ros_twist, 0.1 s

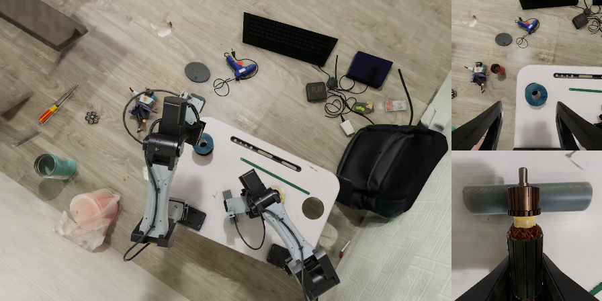R 130 11 312, -14 16 -98, 78 62 0, 29. L 279 272 565, 48 -1 -88, 0 -100 2, 59. Camera 112 92 1595, 12 5 -99, 40 -92 0

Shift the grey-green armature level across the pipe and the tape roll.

right_twist: {linear: {x: 0.002, y: 0.004, z: -0.003}, angular: {x: 0.00, y: 0.00, z: 0.00}}
right_gripper: {position: 0.000}
left_twist: {linear: {x: 0.000, y: 0.000, z: 0.000}, angular: {x: 0.00, y: 0.00, z: 0.00}}
left_gripper: {position: 0.060}
